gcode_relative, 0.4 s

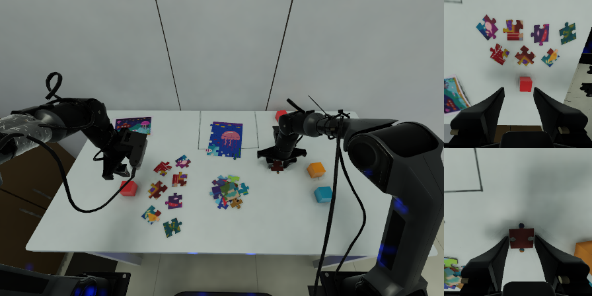R 380 -201 13, -1 -3 -100, 1 -100 3, 50. L 310 288 127, -1 0 -100, -100 -2 1, 56. Camera 9 0 617, 60 1 -80, 0 -100 -1

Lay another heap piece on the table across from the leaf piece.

T1 G91 G1 X-17.6 Y28.3 Z21.1 A0.6 B-0.1 C4.2 S59.5
T2 G91 G1 X0.0 Y0.0 Z0.0 A0.0 B0.0 C0.0 S55.9
